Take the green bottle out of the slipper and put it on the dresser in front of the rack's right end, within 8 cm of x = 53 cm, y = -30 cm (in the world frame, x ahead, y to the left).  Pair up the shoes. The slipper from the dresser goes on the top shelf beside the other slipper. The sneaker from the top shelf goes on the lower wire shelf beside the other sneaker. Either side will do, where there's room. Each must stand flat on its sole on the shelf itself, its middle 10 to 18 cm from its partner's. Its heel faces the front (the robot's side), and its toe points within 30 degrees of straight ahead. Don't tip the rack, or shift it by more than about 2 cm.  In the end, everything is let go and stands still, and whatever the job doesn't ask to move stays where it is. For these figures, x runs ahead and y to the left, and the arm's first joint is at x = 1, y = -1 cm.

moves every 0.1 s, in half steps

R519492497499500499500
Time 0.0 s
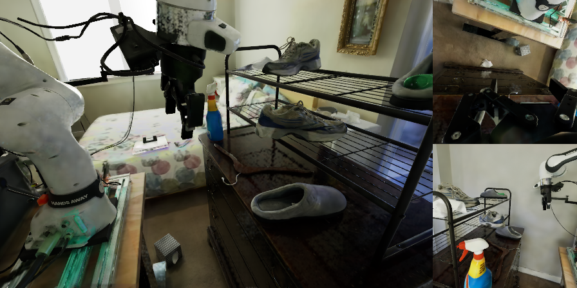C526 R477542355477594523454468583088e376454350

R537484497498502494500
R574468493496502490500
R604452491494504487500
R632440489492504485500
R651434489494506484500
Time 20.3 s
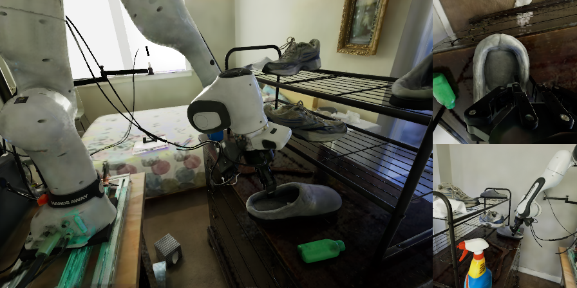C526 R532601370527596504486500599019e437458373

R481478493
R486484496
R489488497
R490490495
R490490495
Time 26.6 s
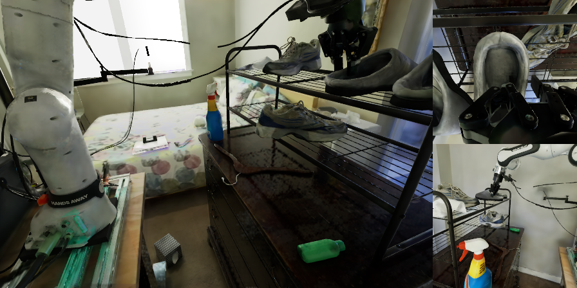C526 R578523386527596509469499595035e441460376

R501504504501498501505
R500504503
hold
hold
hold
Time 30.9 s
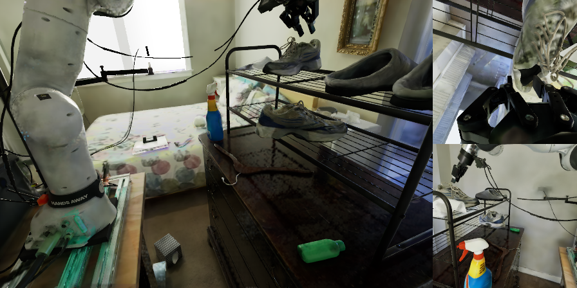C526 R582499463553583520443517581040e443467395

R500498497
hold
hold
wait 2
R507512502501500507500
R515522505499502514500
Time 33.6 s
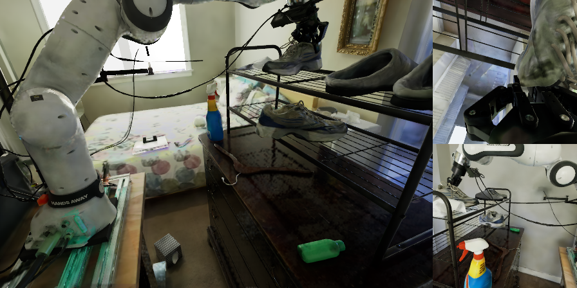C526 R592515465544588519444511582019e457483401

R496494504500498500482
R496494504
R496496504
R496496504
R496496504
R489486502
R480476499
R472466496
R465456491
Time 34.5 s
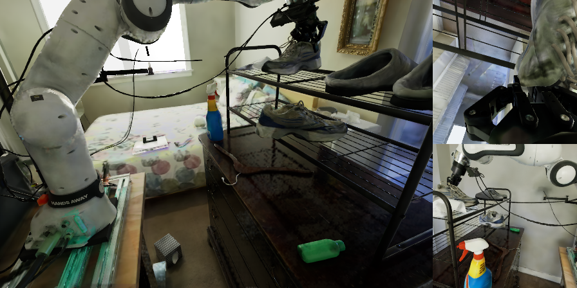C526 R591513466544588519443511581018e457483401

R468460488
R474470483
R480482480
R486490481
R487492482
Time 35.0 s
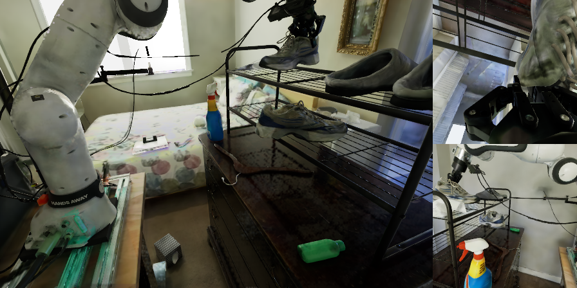C526 R589509466544588520442510581018e455480400

R488494484
R491500487
R496510490
R502514493
R507512496
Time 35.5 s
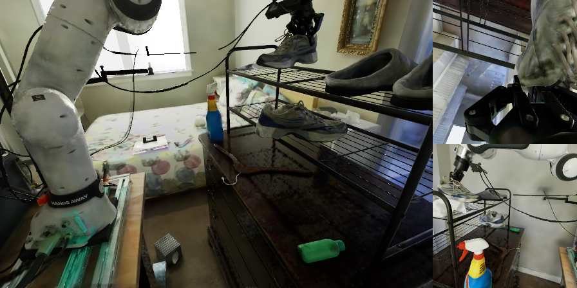C526 R586509464543588520442510581018e453477399

R510506499
R507500502
R505496503
R505496503
R503498503
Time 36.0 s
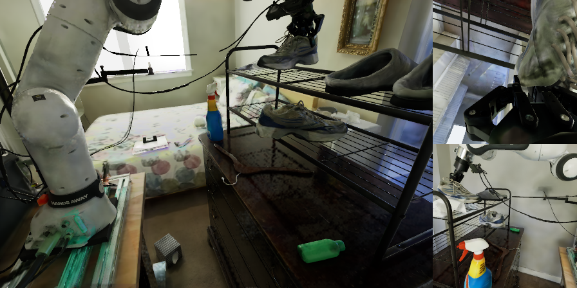C526 R587509464543588519443510581018e453477399

R504498502
R504498502
R504498502
R504498502
R504498502
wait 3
R503504500
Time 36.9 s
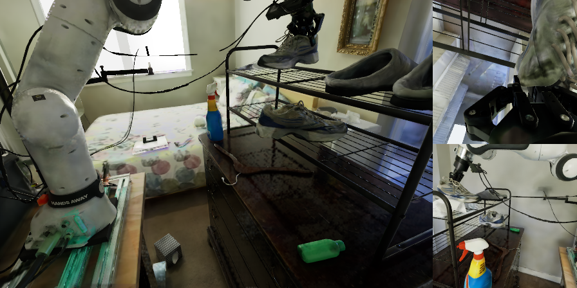C526 R587509465544588519443511581018e453477399

R501504499
hold
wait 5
R495494494499492501490
R491488487497486503490
R481480479497468503490
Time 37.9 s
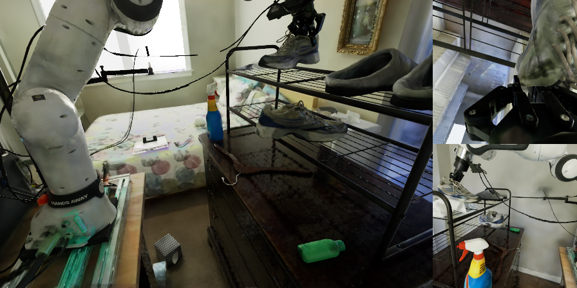C526 R588509463544588519441512580018e453477399

R470474473496456504490
R456472475497442505490
R443472478500434506490
R433476488502428506490
R425484491502426506490
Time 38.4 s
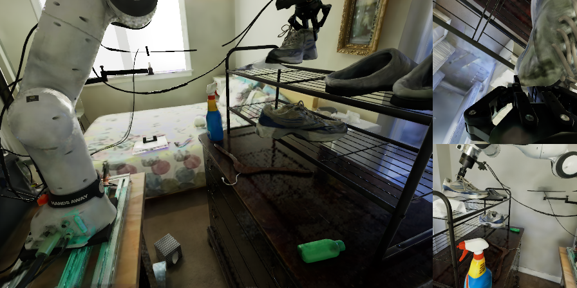C526 R585504458536589528419515556018e454475393

R421490495502424506490
R419494500502424506490
R419498502505424506490
R420498504507426505490
R420500504507426505490
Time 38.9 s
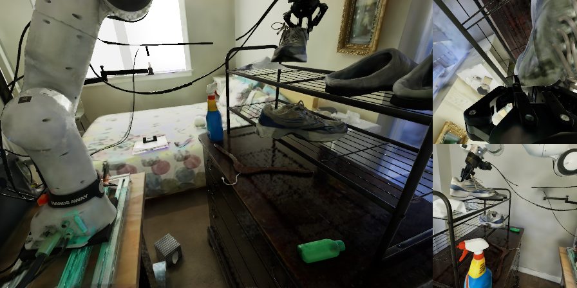C526 R575503455519590539402514516018e453472388

R423500504505426503490
R423504507507426502490
R427504508510426502490
R429512510510426502490
R433520509511428501490
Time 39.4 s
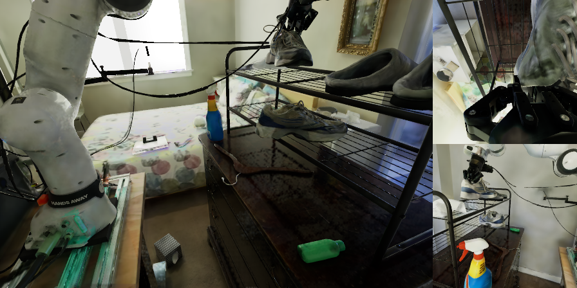C526 R564506453499590543404512474018e455472385

R443530511511436501490
R450536515513444502490
R456536517513454502490
R462532518513464502490
R468518518510476502490
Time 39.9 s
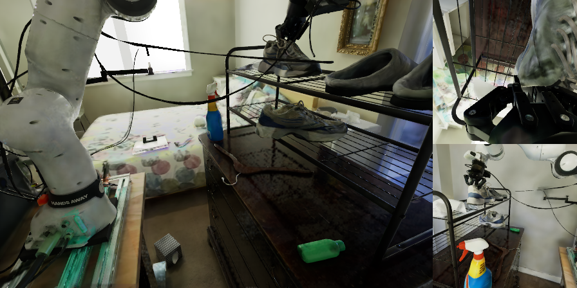C526 R559513452488589543415513449018e457474384

R471506518510484502490
R473498518508488503490
R473494518508490503490
R475494517508492503517
R476494516508494503517
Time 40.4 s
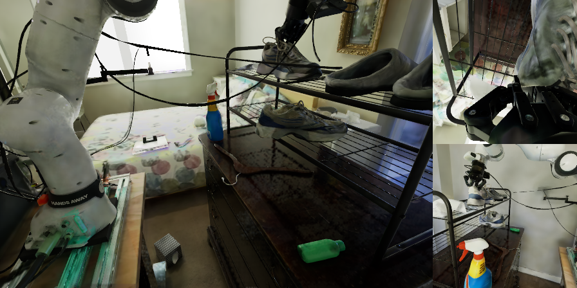C526 R558514453486589544417514445022e457474384

R479496513507494505517
R483498507505496503509
R486504502
R493506498
R497506497
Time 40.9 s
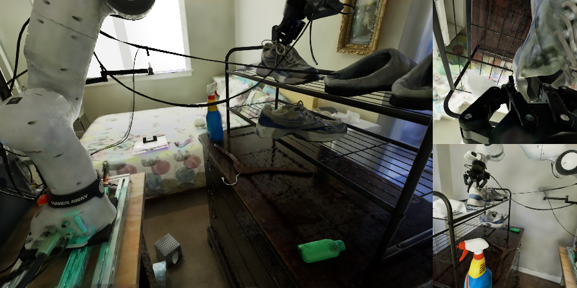C526 R555513454483587546419514444035e456473383

R501504499
R503502500
R506500500
R507500502
R507500502
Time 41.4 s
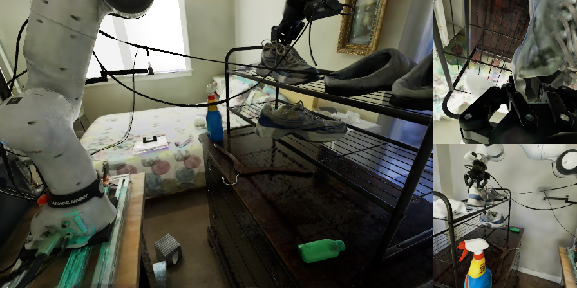C526 R555513454483587546419514444035e456472383

R507500502496502496500
R506502500492502494500
R504502499482504489500
R502504496474504486500
R499504496464506481500
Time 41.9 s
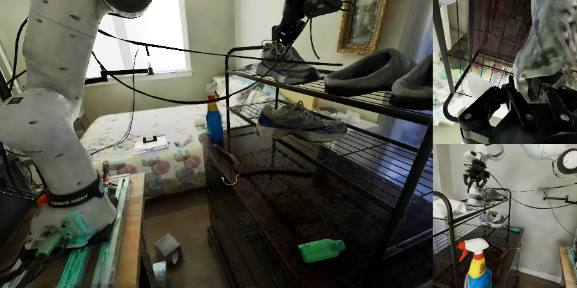C526 R556513454488590541419515443035e454471384

R500502494457510479500
R502502490453512475500
R505502488452512473500
R505502485451512472500
R507502483452512473500
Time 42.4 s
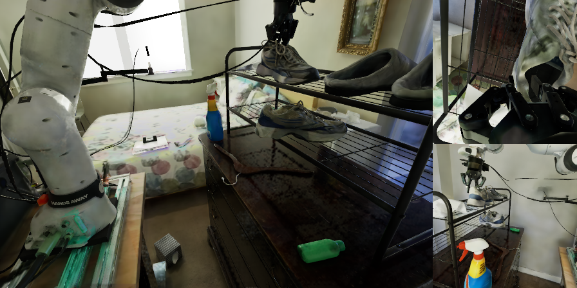C526 R556514454503599516419512442035e449469390

R507502483452514473500
R508500482452514470500
R511498482452514470500
R509498484452512470500
R509496484452512470500
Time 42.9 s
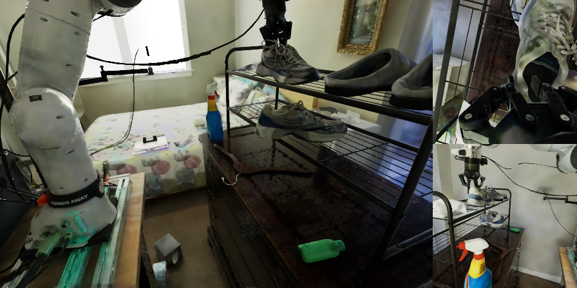C526 R556514452520597487418509443035e445468396

R511494485452514470500
R511494485454514469500
R511496485452514470500
R509496486456514472500
R508496488460514476500
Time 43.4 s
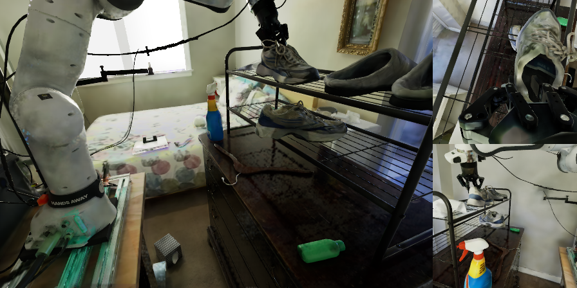C526 R557513450535585461418508443035e441469402

R506500492470512481500
R506502495475512484500
R504504496484512488500
R503504497489510491500
R503506500492510494500
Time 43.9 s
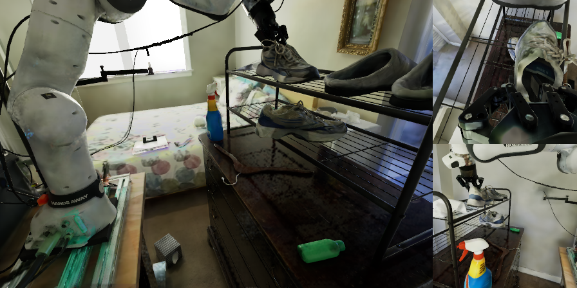C526 R558513449539579453418507444035e440471404

R503506500493510495500
R503506500493510495465
R503506503496508496465
R504506507497504497468
R501504504499504499477
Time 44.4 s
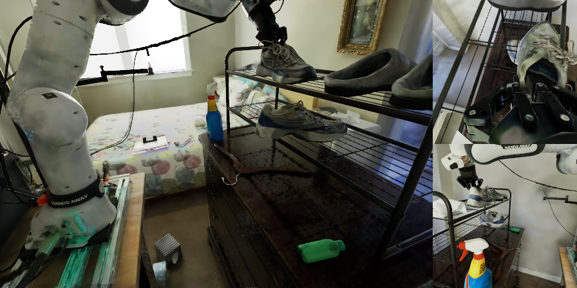C526 R558513449540577450416508446019e441472406

R499504501497504500481
R499504501497504500481
R499504501497504500481
R499504501
R499504501
R499504501
R499504501
R492494500
R483484496
R475474493
R468464491
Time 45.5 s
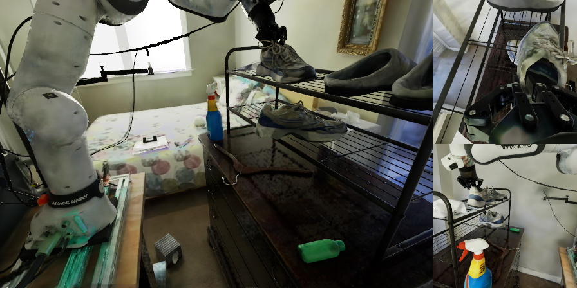C526 R557513449540576449416508447019e441472406

R469466490
R476466492
R481468488
R485470486
R485470486
